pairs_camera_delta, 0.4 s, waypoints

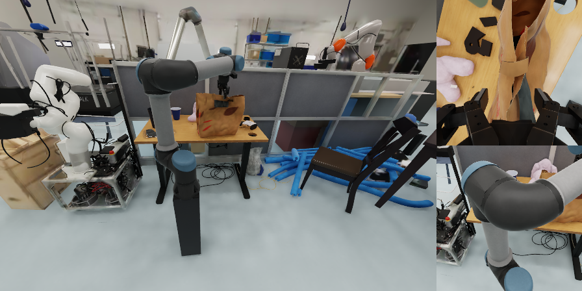R 32 -376 1104, -4 69 73, 46 66 -60, 63. Camera 1245, 4 -87 -49

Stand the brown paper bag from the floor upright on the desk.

position x=+3 y=-40 z=-43 grip=+7
